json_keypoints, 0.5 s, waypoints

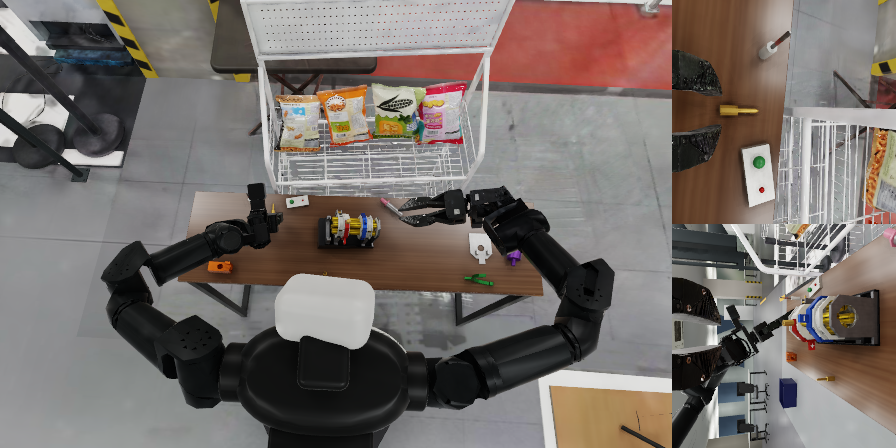R 430 -182 279, -5 94 -34, -100 -6 0, 21. L 493 224 55, 50 3 -87, 9 -100 1, 30. Camera 4 -26 1327, 35 2 -94, 5 -100 -1
{"right": {"points": [436.1, -295.4, 318.9, 449.9, -181.4, 278.5, 409.4, -183.6, 278.7]}, "left": {"points": [433.8, 220.0, 159.0, 495.4, 199.3, 55.1, 491.1, 248.7, 54.6]}}

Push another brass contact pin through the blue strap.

{"right": {"points": [436.2, -295.3, 318.9, 450.2, -181.2, 278.6, 409.1, -183.6, 278.8]}, "left": {"points": [446.7, 220.6, 136.6, 508.3, 199.8, 32.7, 504.0, 249.4, 32.2]}}
